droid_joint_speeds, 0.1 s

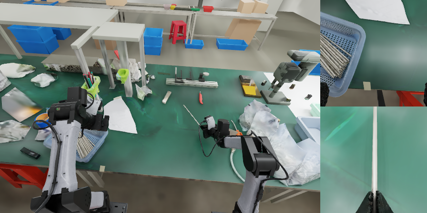R joints 5 118 60 23 -23 -14, 510 -202 61, 73 44 -52, 52 -86 1, 6. L joints 13 77 100 -84 5 11, 277 364 320, 48 3 -88, 2 -100 -2, 94. Camera -117 62 877, 70 3 -72, 8 -100 3

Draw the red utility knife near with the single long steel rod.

[-0.08, 0.67, 1.10, -0.38, 0.36, 0.17, 1.00, 0.00, 0.00, 0.00, 0.00, 0.00, 0.00, 0.00]
